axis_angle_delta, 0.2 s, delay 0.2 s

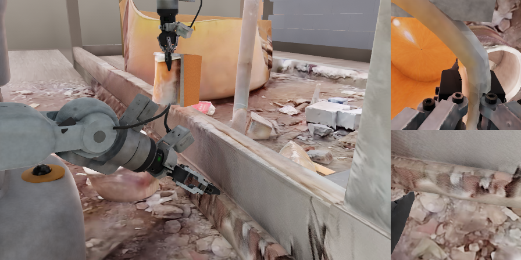R 422 -214 274, 80 13 -59, 16 -99 0, 92. L 536 271 454, 3 5 -100, -75 -66 -6, 10. Camera 128 -768 611, 41 85 -32, 90 -44 1

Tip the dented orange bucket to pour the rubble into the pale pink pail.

left position: 3.4 2.8 -0.4; rotation: 0.56 -0.82 -0.13 8.2; gripper: 0.0
